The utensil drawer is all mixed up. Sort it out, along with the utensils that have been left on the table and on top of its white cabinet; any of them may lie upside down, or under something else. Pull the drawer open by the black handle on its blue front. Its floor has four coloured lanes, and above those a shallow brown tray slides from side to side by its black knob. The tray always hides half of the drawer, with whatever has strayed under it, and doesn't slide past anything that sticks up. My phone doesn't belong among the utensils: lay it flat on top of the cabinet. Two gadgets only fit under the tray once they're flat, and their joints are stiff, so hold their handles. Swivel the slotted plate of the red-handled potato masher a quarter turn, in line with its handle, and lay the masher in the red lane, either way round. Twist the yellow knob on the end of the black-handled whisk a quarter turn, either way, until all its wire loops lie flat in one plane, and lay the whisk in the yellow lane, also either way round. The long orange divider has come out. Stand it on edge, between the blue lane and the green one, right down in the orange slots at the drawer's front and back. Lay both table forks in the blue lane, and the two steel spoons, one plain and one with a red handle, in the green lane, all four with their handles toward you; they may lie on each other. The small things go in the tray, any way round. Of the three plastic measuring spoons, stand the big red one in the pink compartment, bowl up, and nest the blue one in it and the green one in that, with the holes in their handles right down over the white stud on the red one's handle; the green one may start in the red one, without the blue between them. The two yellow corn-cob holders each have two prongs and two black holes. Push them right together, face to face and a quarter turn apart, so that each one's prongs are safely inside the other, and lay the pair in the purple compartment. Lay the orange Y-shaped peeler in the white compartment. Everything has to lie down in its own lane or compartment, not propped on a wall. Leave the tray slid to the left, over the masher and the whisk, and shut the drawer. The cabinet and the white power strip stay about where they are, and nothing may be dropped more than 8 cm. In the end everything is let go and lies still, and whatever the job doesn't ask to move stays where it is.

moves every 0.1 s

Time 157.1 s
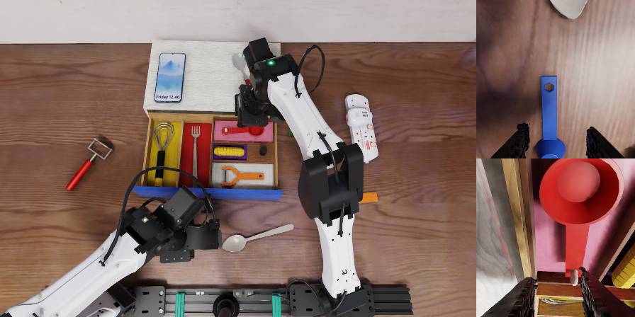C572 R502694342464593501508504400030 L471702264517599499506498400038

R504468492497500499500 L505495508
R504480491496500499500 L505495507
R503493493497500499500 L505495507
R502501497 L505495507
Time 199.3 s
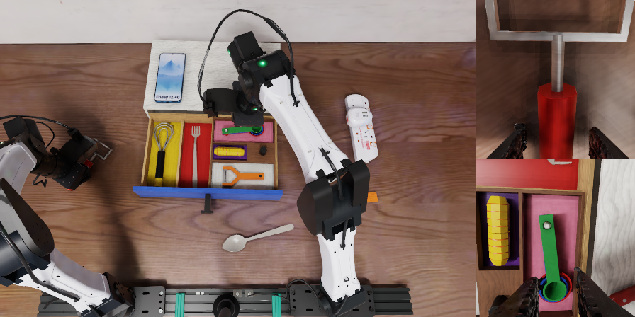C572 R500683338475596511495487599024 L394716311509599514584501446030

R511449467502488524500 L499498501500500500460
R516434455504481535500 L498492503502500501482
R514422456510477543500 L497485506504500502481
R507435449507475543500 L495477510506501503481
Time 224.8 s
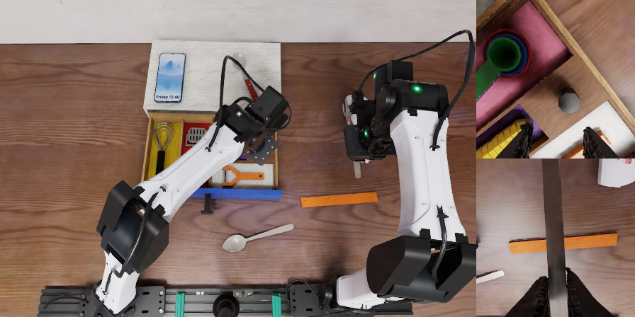C572 R567673309501600501600499503011 L514692321519596522576500435033

L518491506505511496500
L512492504502507497500
L508493502501505497500
L508494501501505497500
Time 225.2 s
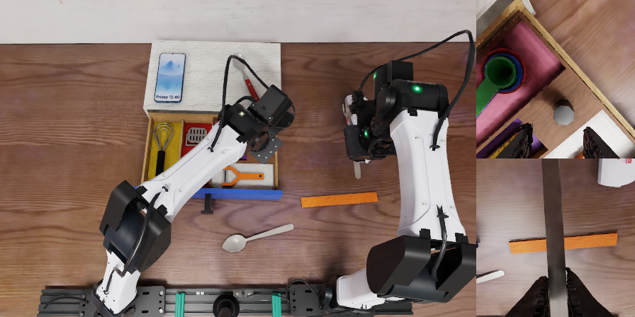C572 R567673309501600501600499503011 L517691323521595524572501430033

L507495500500504498500
L506495500500504498500
L506495501500503498500
L504497500
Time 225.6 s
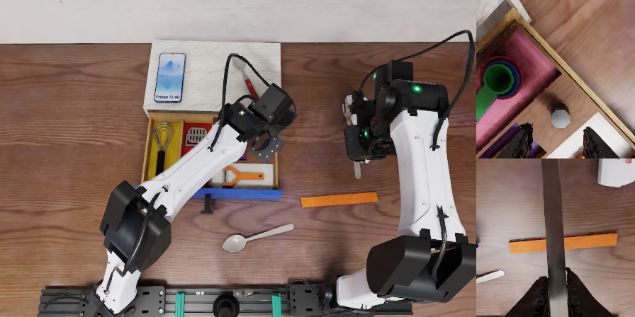C572 R567673309501600501600499503011 L518690323524594524570501428033

L502499499
hold
hold
hold
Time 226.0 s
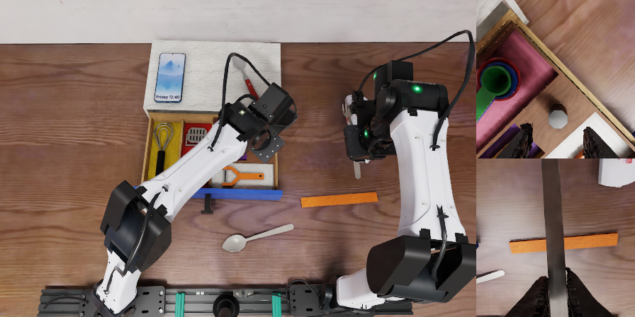C572 R567673309500600501600500503011 L518690323524594523569500428033

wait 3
L497510497499500501500
L495522494497500503500
L495531494497500503500
L496536494497500502500
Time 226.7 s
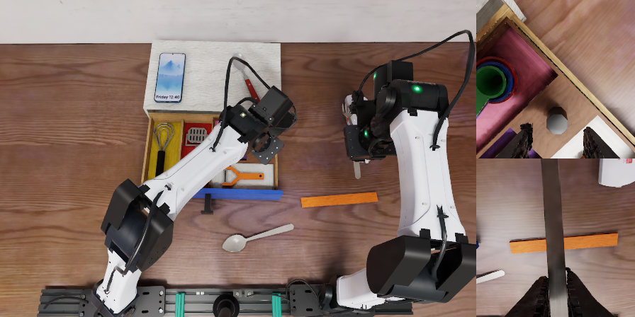C572 R567673309500600501600500503011 L519694323524594523569500428033

L497533497499500501500
L498527498
L498519498499500501500
L498515498500500500500
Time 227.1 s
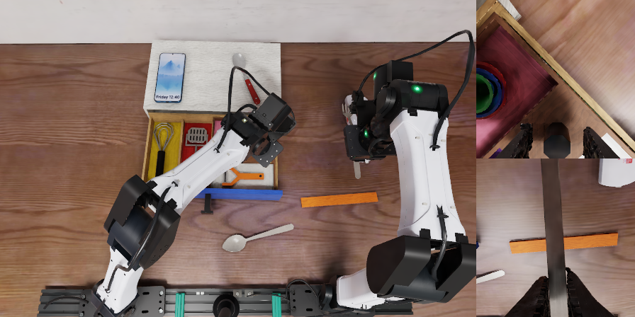C572 R567673309500600501600500503011 L519700324525594524569500427033

L497512496
L495510495
L496507495
L496506496
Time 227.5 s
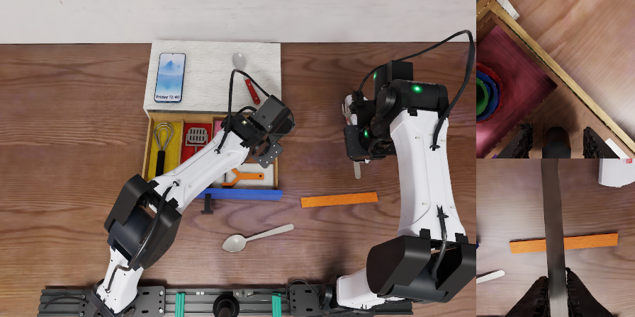C572 R567673309500600501600500503011 L519701323526594524569500427033

L496506496
L497503497
L498499499
L499498500
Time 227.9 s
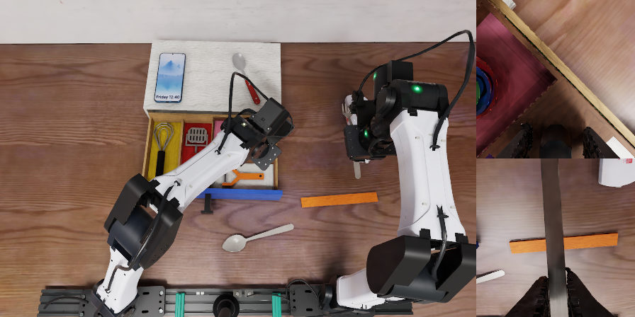C572 R567673309500600501600500503011 L518703322524594523569500427033

L499497500
L499497500
L499497500
L499497500
L499498500
L499498500
L499498500
L500498500
L500498500
L500498500
L500498500
L500498500
L500498500
L500498500
L500498501
L500498501
L500498500
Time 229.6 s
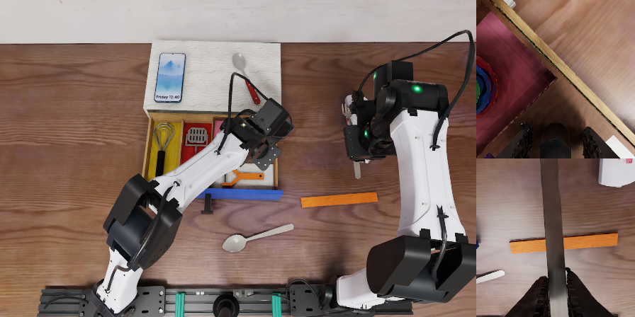C572 R567673309500600501600500503011 L518703322525594523569500427033

L500498501500500500466
L500498501500499500466
L502498500500500500483
L502498500500500500483
L502498500500500500483
L501498501
L499498501
L492499501499499500490
L484499500499498500490
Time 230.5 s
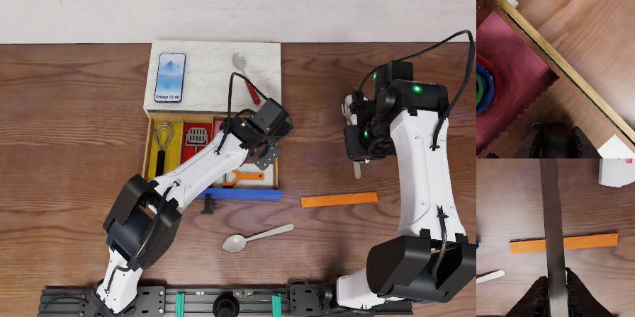C572 R567673309500600501600500503011 L518703322524594523569500427018

L471499500499497500490
L460500499498497501490
L452500499498497501490
L448499501499497500490
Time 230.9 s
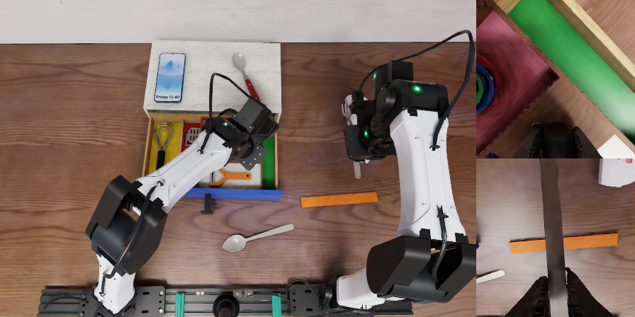C572 R567673309500600501600500503011 L507703323524594523569500428018

L444499501499497500490
L443499502499497500490
L446499502
L448498502500498500490
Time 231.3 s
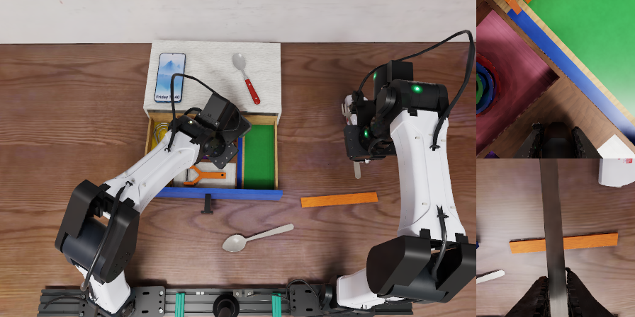C572 R567673309500600501600500503011 L491703323524595522569500428018

L454498501
L460498501501499499490
L468498501
L473498500501500499490
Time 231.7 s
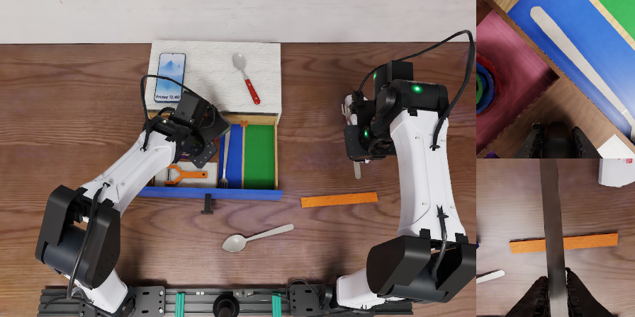C572 R567673309500600501600500503011 L480703323524595522569500428018

L480498500
L483498500
L487497499501501499490
L489497499
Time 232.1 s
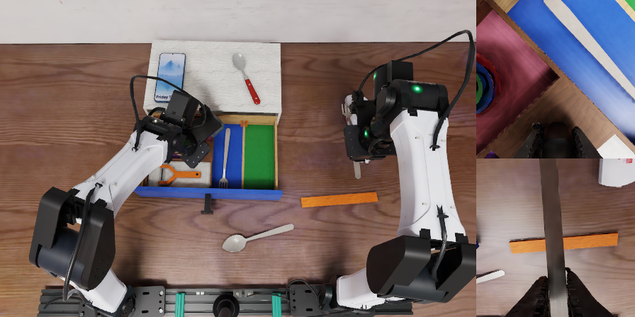C572 R567673309500600501600500503011 L476703324524595522569500428018

L492497499
L494497499
L494497499
L494497499
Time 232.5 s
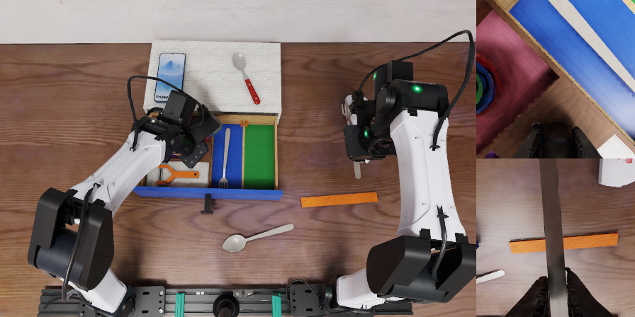C572 R567673309500600501600500503011 L475703324524595523569500428018

L496497499
L498497499
L498497499
L498497499
L499495500501501499521
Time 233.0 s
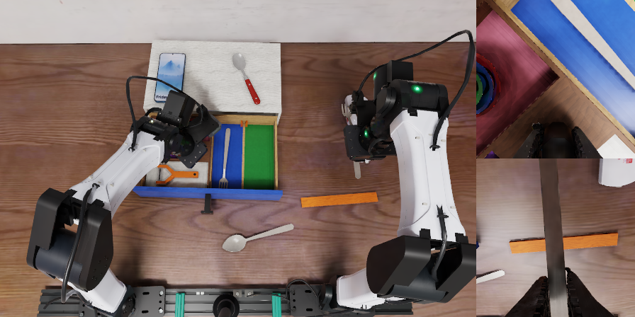C572 R567673309500600501600500503011 L475703324524594523569500428020

L500492500502501499521
L501485504504501498516
L501486506504500498500
L501488507
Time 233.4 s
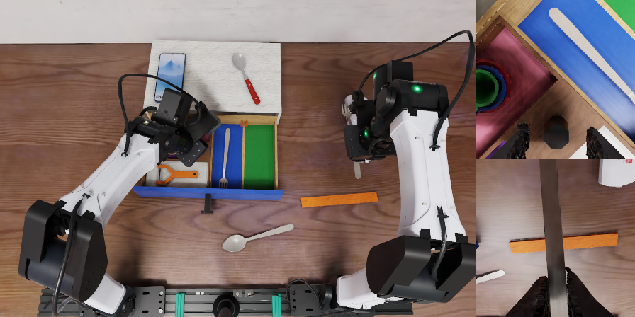C572 R567673309500600501600500503011 L475697324527593527568501427037

L501486509
L503481509499496501500
L504478507498493501500
L513487509496482502500
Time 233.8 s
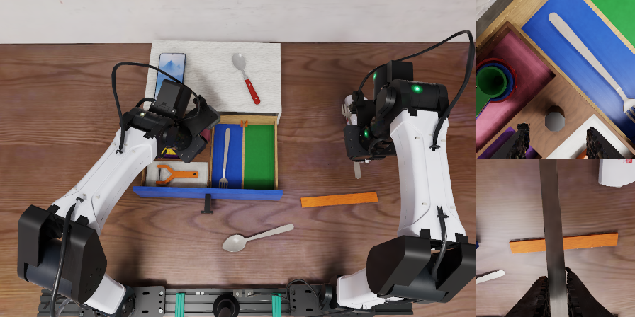C572 R567673309500600501600500503011 L475690324526593525570499429037

L521496513494471503500
L536509517492459503500
L542524520489450502500
L534530515488449504500
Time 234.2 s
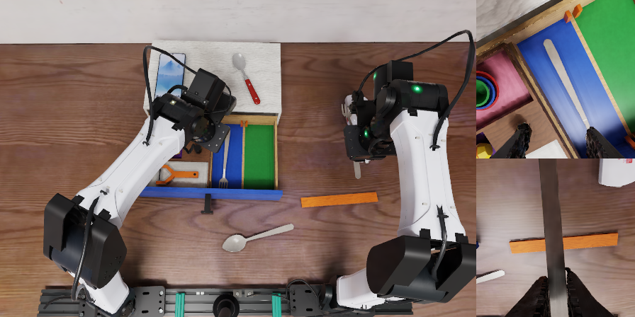C572 R567673309500600501600500503011 L488687326517596524589495454037

L525527509488451506500
L512519506492462507500
L506516506495472506500
L501516506497482505500
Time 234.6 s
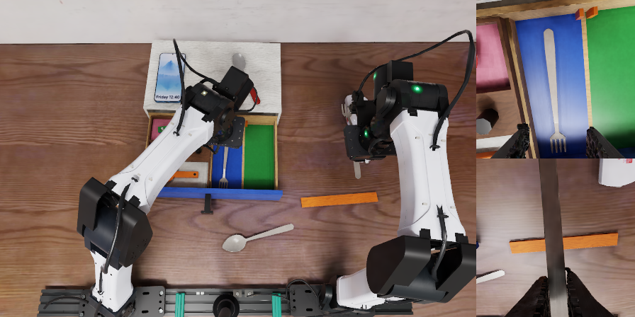C572 R567673309500600501600500503011 L493688326507598518599495487037

L500518507499489505500
L501520506499493505500
L501521505498496505500
L501520505498497505500
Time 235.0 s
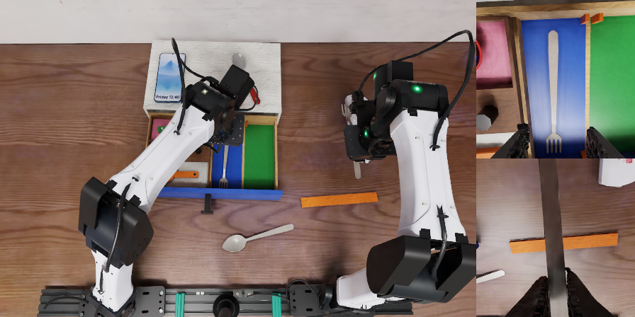C572 R567673309500600501600500503011 L493688327506598518600495492037

L501520505498498505500
L500518503499498505500
L500511502500499503500
L500504502
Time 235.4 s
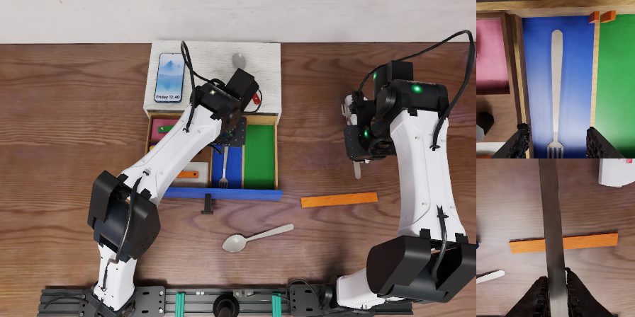C572 R567673309500600501600500503011 L493693327501599517600500494037

L500501502
hold
hold
hold
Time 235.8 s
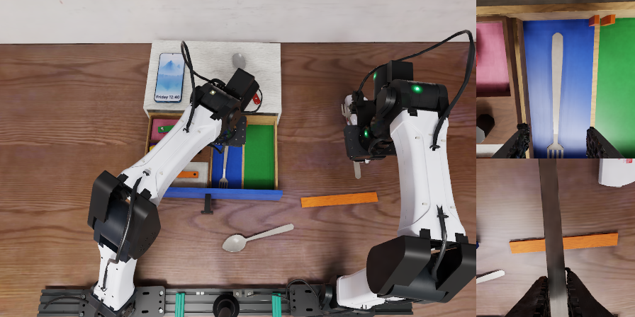C572 R567673309500600501600500503011 L493692328501598518600500494037

hold
hold
L496515494497500502494
L492528489494500504494
L491541489494501504500
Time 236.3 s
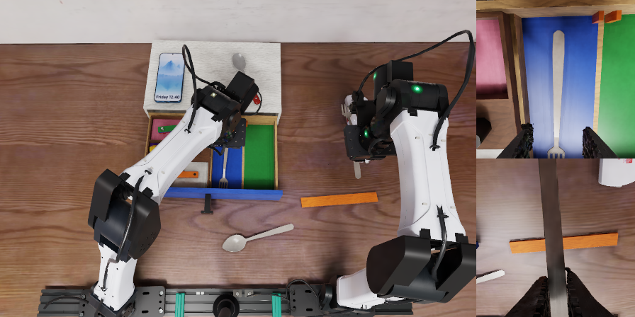C572 R567673309500600501600500503011 L493695327501599517600500494032

L494545492496501503500
L496542496498501501500
L497537497
L498528498499501500500
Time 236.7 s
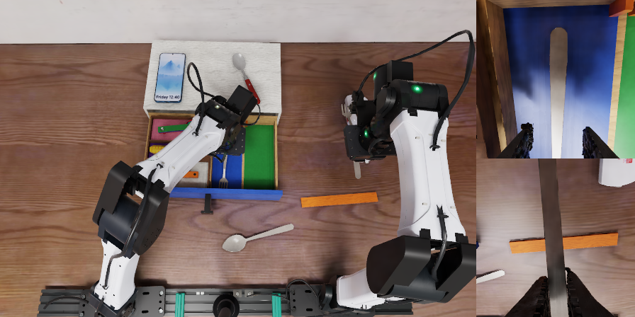C572 R567673309500600501600500503011 L493708327501599517600500494032

L498522499
L498515498499500500500
L498511498
L496508496
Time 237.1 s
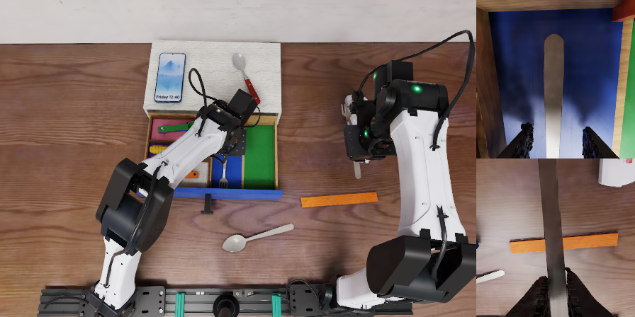C572 R567673309500600501600500503011 L494713328502598518600499494032

L496506496
L496506495
L496506495
L496506495
L497504497
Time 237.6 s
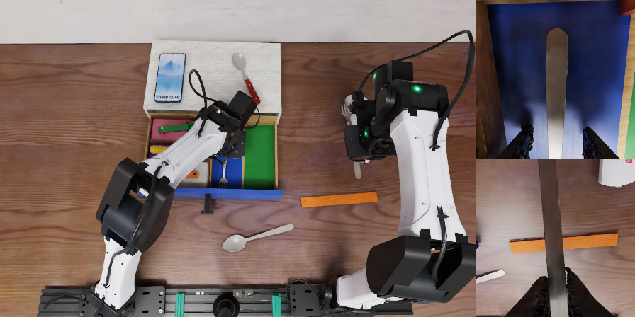C572 R567673309500600501600500503011 L493714328501598517600500494032

L498502498
L499502498
L499501499
hold
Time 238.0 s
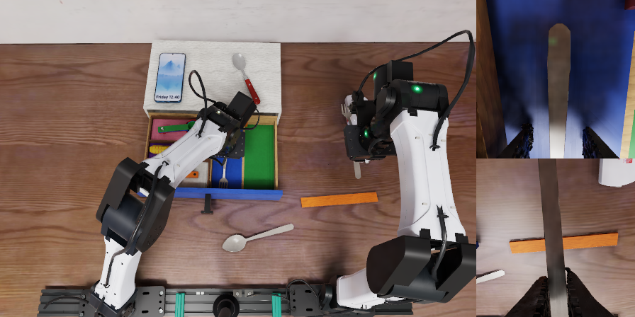C572 R567673309500600501600500503011 L493714327501599517600500494032

hold
hold
L501499500500501499468
L501499500501501499468
L502495501502501499490
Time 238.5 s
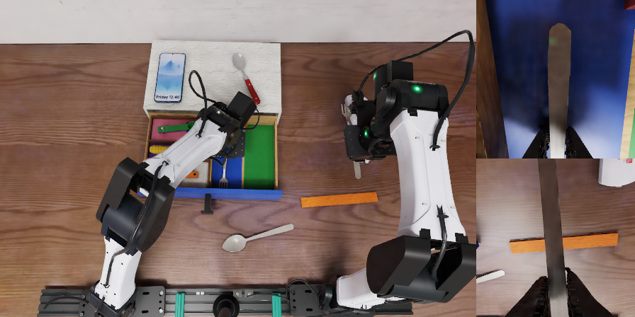C572 R567673309500600501600500503011 L493714327501599517600500494010

L502490502502501499491
R500499500 L504481506504500497491
L506472510507500496491
R496500500 L509457513508500495491
R492501500499501500490 L511443516509500494491
R477505500 L508427513509500494491
R464509500498501500490 L503417508508500495491
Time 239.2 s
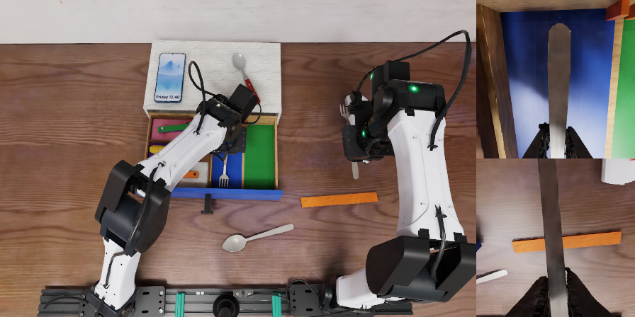C572 R566673309500600500600500502011 L494708328501599516600500494010

R444516500496501500490 L490423501507496497491
R435519503497503499490 L481433499508493497491
R427523505498505499490 L464445499510485498491
R425528505496507499490 L448451503512478499491
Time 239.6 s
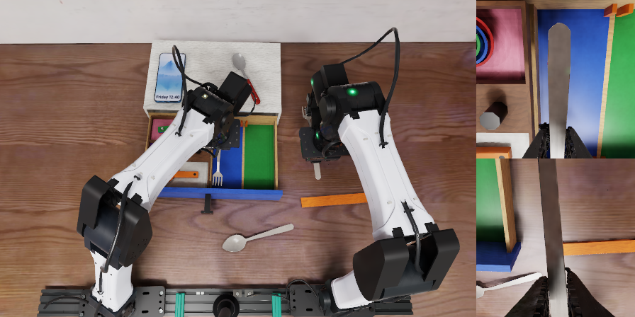C572 R542677309500600499600500506011 L487691325500598518600500499010

R425532505495508499490 L431456503513471501491
R424531507496509499490 L424459503515467502491
R422525511499508500490 L420460501516465502491
R421520513501508501490 L419460500516464503491
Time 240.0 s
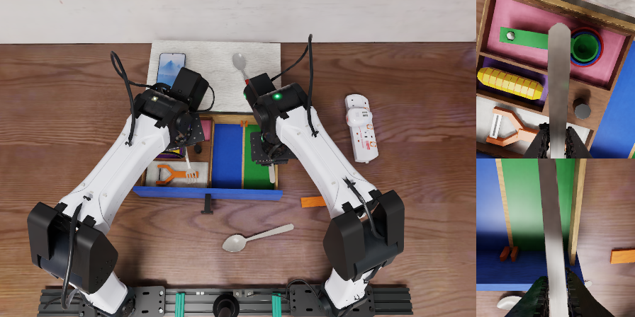C572 R517687310502600494600498504011 L464682324491596526595501530010

R430516512501507502490 L420462499515464503491
R440514510501507502490 L421464497515465504491
R458509507501506501490 L432473495511470505491
R471505505501505501490 L441480495508474505491
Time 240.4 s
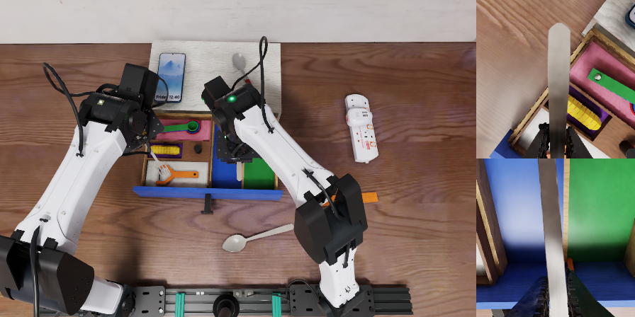C572 R501690312501600495600499500011 L443676324480593530582500557010

R483503504501503500490 L459486495506481504491
R489503503 L471488495504486504491
R491504502 L483486496504491503491
R491505502 L488485498505494502491
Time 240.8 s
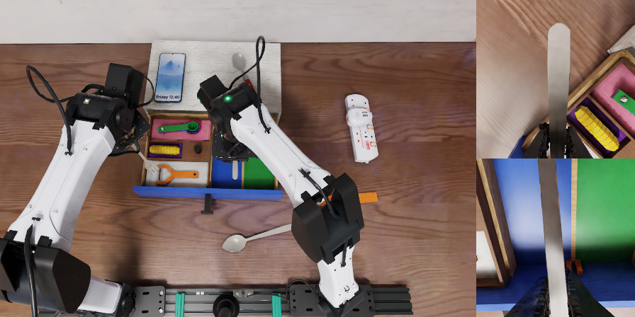C572 R499690313500600496600500497011 L434676323473593526573502568010

R491505502 L490485499506495502491
R492505501 L491485499505496502491
R494504500 L491485499505496502491
R497502501 L492485499505496502491
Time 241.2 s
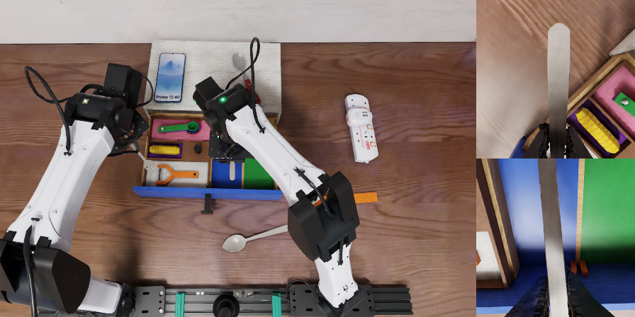C572 R497691313500600495600500498011 L434676323472592526572502569010

R498500502 L493486499505497501491
L495489500504498501491
L497495500
hold
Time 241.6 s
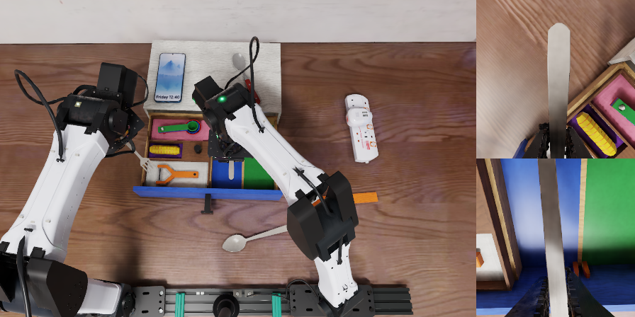C572 R497691313500600496600500497011 L432672322470591530570500571010

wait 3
R503503496500501499490
R506506492
R507514491500502498490
R508518492501502498490
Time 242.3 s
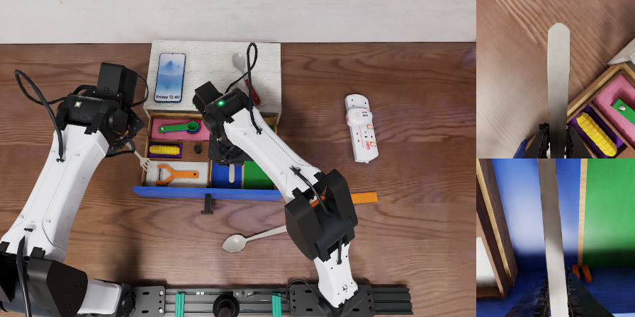C572 R497696312501600494600499496011 L432672322470591530570500571010

R506517494503502498490
R507517494503501498490
R507516495504501498490
R508515496504501498490
